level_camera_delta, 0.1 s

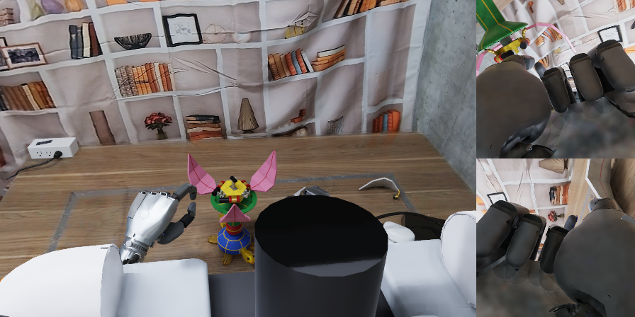R 174 740 803, -4 40 91, 86 48 -17, 25, tips -32 -155 226, -29 -187 227, -7 -148 128, 12 -151 122, 32 -151 116. L -97 594 649, 51 40 76, -13 -84 53, 4, tips -35 160 224, -36 171 225, -12 147 136, 10 150 133, 29 151 125. Camera 813, 0 59 81, 100 0 0

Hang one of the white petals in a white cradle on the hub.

R499509497500498499499 L500500500500500500499r500500500
